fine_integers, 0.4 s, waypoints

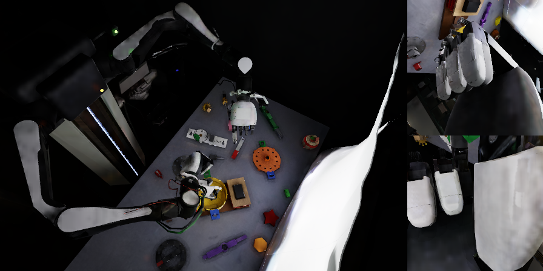R 399 98 100, 35 36 -87, 72 -70 -1, 32, tips 9 98 78, 9 41 84, 20 75 15, 38 74 5, 55 71 -2. L 396 296 180, -30 -18 -94, 63 -78 -5, 94, tips 17 -130 77, 16 -11 80, 18 -72 14, 37 -71 3, 52 -70 -6. Camera 555 -161 951, -28 41 -87, 83 56 0
39853,9751,9983,-26265,-11060,-7025,3240,940,9838,7785,888,4064,8355,1956,7450,1452,3777,7352,533,5527,7060,-230,39581,29607,18009,28459,10234,-5376,9400,1720,-12985,7676,1619,-1094,8017,1843,-7250,1393,3666,-7148,254,5166,-7022,-650

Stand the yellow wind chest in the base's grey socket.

39837,9772,9329,-26298,-11037,-7033,0,947,9822,7777,887,4062,8356,1956,7450,1451,3777,7352,533,5527,7060,-230,39581,29608,18009,28459,10234,-5376,9400,1720,-12985,7676,1619,-1094,8017,1843,-7250,1393,3666,-7147,254,5166,-7022,-650
